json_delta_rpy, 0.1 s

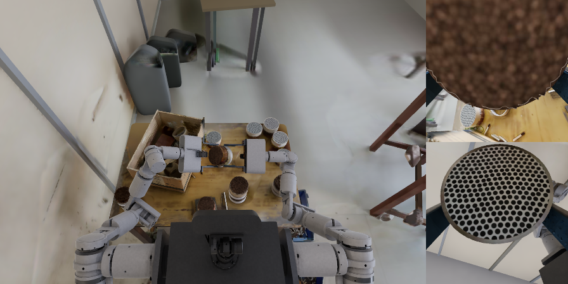R 474 -32 342, -3 99 11, -88 3 -47, 89. L 482 21 329, 25 -80 -54, -89 4 -46, 94. Camera -121 28 1362, 55 0 -84, -1 -100 -1

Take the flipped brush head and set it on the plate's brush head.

{"right": {"position": {"x": -0.1, "y": -0.1, "z": 0.5}, "grip": 0.89}, "left": {"position": {"x": -2.0, "y": -1.8, "z": 1.5}}}
